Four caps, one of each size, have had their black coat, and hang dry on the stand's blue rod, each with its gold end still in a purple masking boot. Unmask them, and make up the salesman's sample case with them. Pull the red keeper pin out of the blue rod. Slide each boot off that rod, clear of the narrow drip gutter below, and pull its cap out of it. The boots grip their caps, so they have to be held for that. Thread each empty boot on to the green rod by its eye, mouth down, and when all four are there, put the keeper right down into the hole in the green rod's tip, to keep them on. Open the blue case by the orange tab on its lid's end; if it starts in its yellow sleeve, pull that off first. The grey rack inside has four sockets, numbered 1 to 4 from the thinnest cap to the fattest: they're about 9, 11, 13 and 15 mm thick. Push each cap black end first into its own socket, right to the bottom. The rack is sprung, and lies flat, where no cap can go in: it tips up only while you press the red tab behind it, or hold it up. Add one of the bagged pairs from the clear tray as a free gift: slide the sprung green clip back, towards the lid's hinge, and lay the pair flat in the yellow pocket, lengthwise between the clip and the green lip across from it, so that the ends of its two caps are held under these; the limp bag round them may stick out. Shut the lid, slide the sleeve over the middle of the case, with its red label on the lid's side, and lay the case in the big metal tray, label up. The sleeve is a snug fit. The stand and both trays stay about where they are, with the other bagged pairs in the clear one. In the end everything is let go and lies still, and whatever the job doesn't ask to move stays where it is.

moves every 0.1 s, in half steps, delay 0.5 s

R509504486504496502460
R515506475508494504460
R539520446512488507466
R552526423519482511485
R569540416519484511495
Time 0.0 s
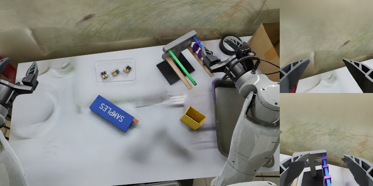C570 R559652354466528590593500536079e563676233 L408650335514527595599502485079e429676214

R565546417517484511500
R547554445514492509500
R532564470508498508500
R511550485504500506500
R508534492502502504500
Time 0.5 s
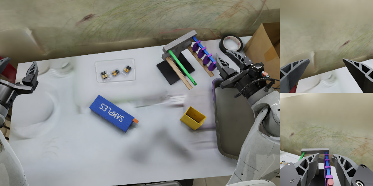C570 R565653342452513587588499548032e562676223 L408650335514527595599502485079e429676214

R502516496
R502508498e506498494
Re508496494
hold
hold
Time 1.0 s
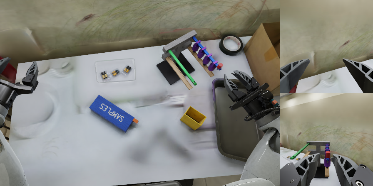C570 R573664332447501585585499553032e560675216 L408650335514527595599502485079e429676214

hold
hold
R493504516
R486508531
R482508537
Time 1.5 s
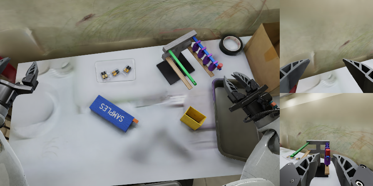C570 R573666331447500585585500553032e559675216 L408650335514527595599502485079e429676214

R484506535
R486502529
R487498523
R487498521
R487498521
R491498514500498500467
R496498506500498500467
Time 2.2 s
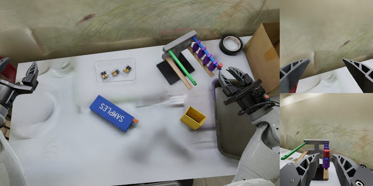C570 R570668338447500585585500553032e560676219 L408650335514527595599502485079e429676214

R500500502500500500481
R500500500500500500487
R500500500500500500487
R500500500500500500487
hold
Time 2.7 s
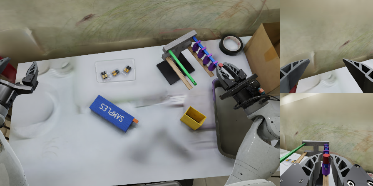C570 R568668342447500585585500553016e560676222 L408650335514527595599502485079e429676214

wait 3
R500488502
R500476502
R500466500
R500464500
R506474470494494496490
R509484442487488489490
R492502419479482479490
R471512410475476475490
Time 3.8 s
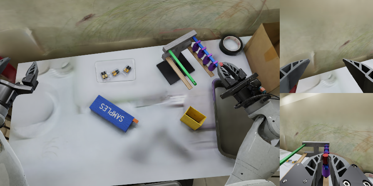C570 R567666342446501584584501554013e560676222 L408650335514527595599502485079e429676214

R436520416472472470490
R412524429472470466490e563454443
R394522432474466467490e571450456
R392526428472466466490
R395530436474468467490
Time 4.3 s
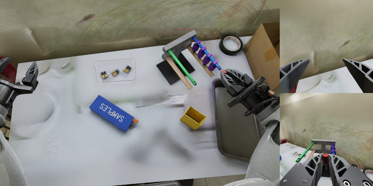C570 R566662331439514578578500562013e567673216 L408650335514527595599502485079e429676214

R397534442476468469490
R406554463480470469490e575462550
R415572481484474469490e570470574
R420588492484476469490
R422592500486476469490
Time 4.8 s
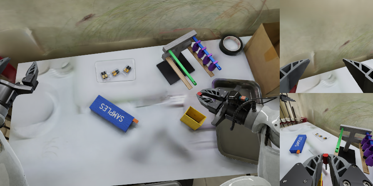C570 R544668313431549553560498580013e582663208 L408650335514527595599502485079e429676214

R426594506488476469490
R425594508488478471490
R441578509491484477490
R456560508495488484490
R478542505498494494490
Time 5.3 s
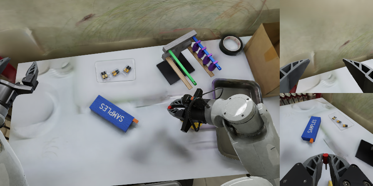C570 R523686307440575528541499591013e596657222 L408650335514527595599502485079e429676214

R490532501
R500530498
R500532496
R500522496498500500518e487512489
R498510496498500500517e488510493
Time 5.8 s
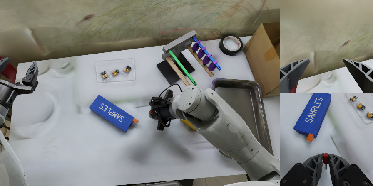C570 R510706309453587514528500596013e594660244 L408650335514527595599502485079e429676214

R498500498498500500514
hold
hold
hold
hold
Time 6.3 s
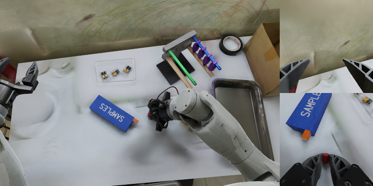C570 R509712309453587514527500596021e592662243 L408650335514527595599502485079e429676214

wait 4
Re517482513
Re535462528
Re542452538
R504502502e538448540
Re534446540
Re530444542
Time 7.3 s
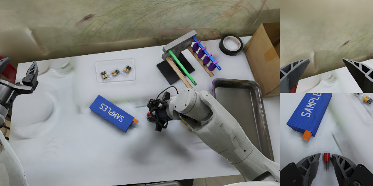C570 R509712309453587513528501596028e592661244 L408650335514527595599502485079e429676214

Re526442541
R502498502e522442541
R502498504e518440543
R502496504e514438543
R504496506e510436543
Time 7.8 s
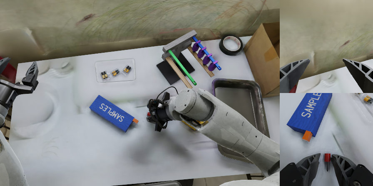C570 R509712309453587513528501596028e600650253 L408650335514527595599502485079e429676214

R502496506e506436542
R502496506e500436542
R502496506e496436542
R504494508e492436542
R502494508e486436541
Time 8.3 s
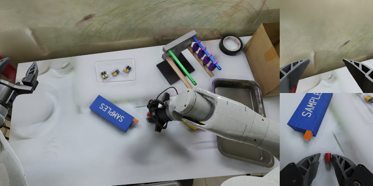C570 R509712308453588512528502596028e605635264 L408650335514527595599502485079e429676214

R498494506e482436543
R500496506e476438541
R500496506e472438539
R500496504e468440538
R502498504e464440536
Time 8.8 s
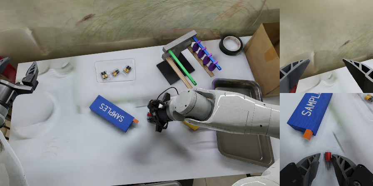C570 R509712308453588512528502596028e604620274 L408650335514527595599502485079e429676214

R502498504e460442534
Re456444532
Re452446529
Re448450529
Re446452527
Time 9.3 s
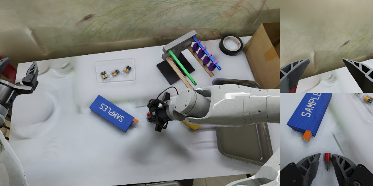C570 R509712309453587513528501596028e597605284 L408650335514527595599502485079e429676214

Re443454525
hold
hold
hold
hold
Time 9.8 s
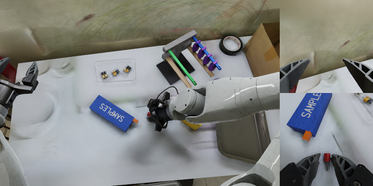C570 R509712309453587513528501596029e587593291 L408650335514527595599502485079e429676214

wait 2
R498482498502500502500 L514502499500504500460
R496466498502502506500 L530504498500510500460
R484468491509508523471 L564510496498520500464
R475480487516516539471 L589516493496526502484
R474496471513520547483 L605518492496532502494
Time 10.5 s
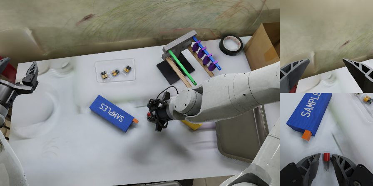C570 R509712309454588513527500596029e581588293 L408650335514527595599502485079e428676214

R474502469511520547500 L607518492496532502500
R484508471506514534500 L607518492496532502500
R489510475503510522500 L609518492498534502500
R494504492501504510500 L609518492498534502500
R498504494 L607518492496532502500
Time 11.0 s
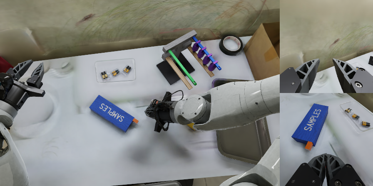C570 R505705310439575526535496594000e588590290 L421652334528528592596502470030e428676212

L607516492496532502500
L607516492496534502500
L603516494496532502500
L599516493498530502500
L574512494498524500500
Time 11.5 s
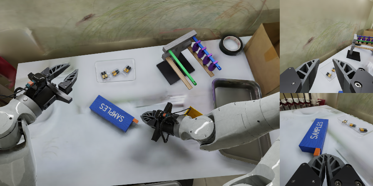C570 R501706305426558535543500590000e593602288 L448657332552531579583502445030e425675212

L550508497498516500500
L522504501500506500500
L508500500
Le492496500
Le490496499
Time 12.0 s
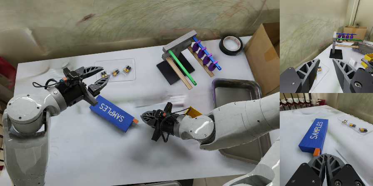C570 R501706305426558535543500590000e593602288 L473661330571534562565500424030e422674219

hold
Le470488498
Le444474497
Le434466498
L502504498e436464500
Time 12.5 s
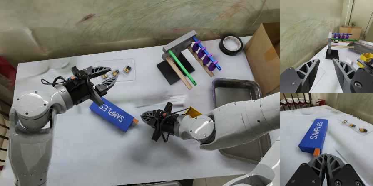C570 R501706305426557535543500590000e593602288 L477661330574534558562500422030e421674222

L500504498e438460503
Le440456505
Le441454509
Le445452511
Le449448513
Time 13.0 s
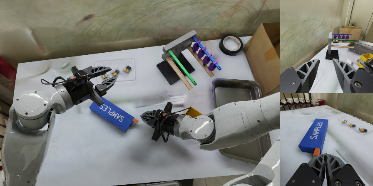C570 R501706305426557535543500590000e593602288 L477661330574533559562499422030e411669221

Le451446515
Le455444516
Le457442518
Le461440520
Le465438522
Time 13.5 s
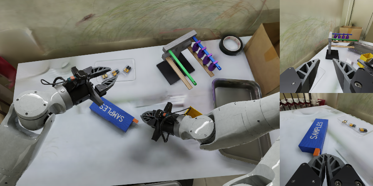C570 R501706305426558535543500590000e593602288 L477661330574534559562499422030e396657222

Le469436522
Le473434525
Le476434527
Le480432527
Le484432529
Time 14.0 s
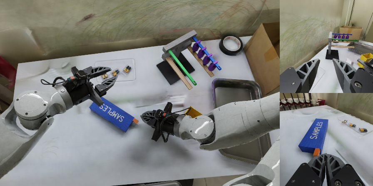C570 R501706305426558535543500590000e593602288 L477661330574534559562499422030e385643226

Le488432529
Le492430530
Le496430530
Le500430530
Le504430532
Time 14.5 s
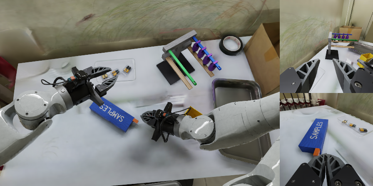C570 R501706305426558535543500590000e593602288 L478662330574533558562499422030e379626232

Le507446524
hold
hold
hold
hold
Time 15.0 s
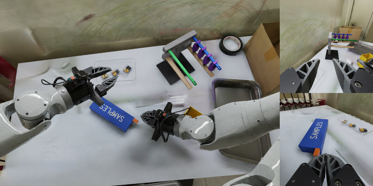C570 R501706305426558535543500590000e593602288 L478662330574533558562499422030e377611239

R498520496
R496538492
R489538485
R481528483
R473514480
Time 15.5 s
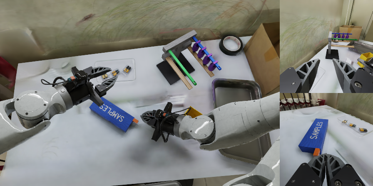C570 R501706305426558535543500590000e593603288 L477662330574534558562500421030e378605241

R469504478
R479480487500490502500
R488462495502480504500
R500450508504478504500
R500446504504478504500
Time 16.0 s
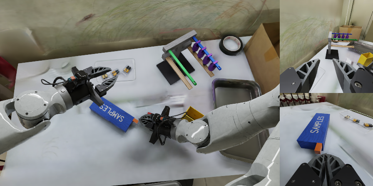C570 R499712304427558536544500590000e590608291 L477662330574534558562500421030e378605241

R494446496504478504500
R489450489504476504500
R485456481502474504500
R483458477502474504500
R478466469502474504500
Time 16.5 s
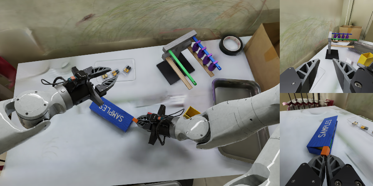C570 R496706301421556526531501595000e590603291 L477662330574534558562500421030e378605241

R474472465502472504500
R472480460502472504500
R472488462502474504500
R479494473500480504500
R485498479500486502500
